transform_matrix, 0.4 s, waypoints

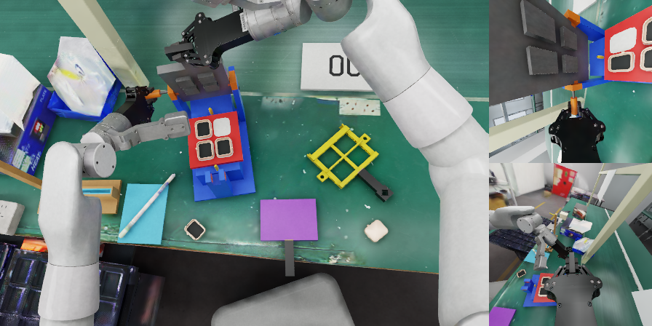R 571 -22 362, 26 90 -36, 95 -17 26, 13. L 640 88 180, 73 -41 -55, -56 11 -82, 15. Camera 142 -60 857, 37 0 -93, -31 -94 -12
right matrix: -0.173 0.951 0.255 0.571 0.411 -0.166 0.896 -0.022 0.895 0.260 -0.363 0.362; gripper: 0.013
left matrix: -0.394 -0.563 0.727 0.640 -0.907 0.108 -0.408 0.088 0.151 -0.820 -0.553 0.180; gripper: 0.015

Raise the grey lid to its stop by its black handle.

right matrix: -0.176 0.950 0.256 0.571 0.415 -0.165 0.895 -0.022 0.893 0.264 -0.365 0.362; gripper: 0.009
left matrix: -0.396 -0.561 0.726 0.637 -0.905 0.107 -0.411 0.071 0.153 -0.820 -0.551 0.181; gripper: 0.000
